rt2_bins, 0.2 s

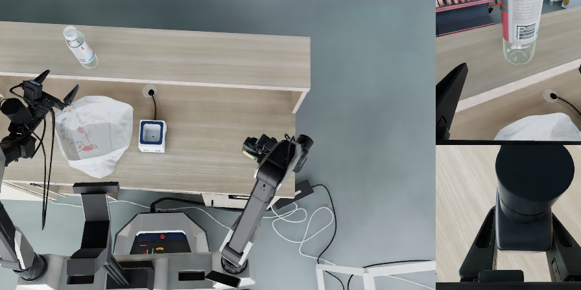R 354 -417 132, 46 71 -54, 83 -56 -2, 36. L 531 198 349, 87 -48 -14, -49 -87 0, 105. Camera -12 -284 1489, 27 -1 -96, -3 -100 0

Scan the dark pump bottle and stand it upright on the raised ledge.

0 135 159 147 128 127 124 255 128 128 128 128 128 128 0
